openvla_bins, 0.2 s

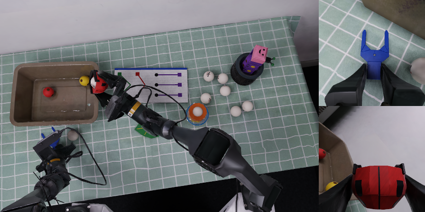R -196 -76 866, -79 -61 4, 42 -59 -68, 70. L -376 153 975, -34 -29 89, 82 -56 14, 23. Camera 1002, 0 -23 -97

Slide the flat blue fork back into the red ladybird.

128 128 128 128 128 128 150 128 128 128 128 128 128 31
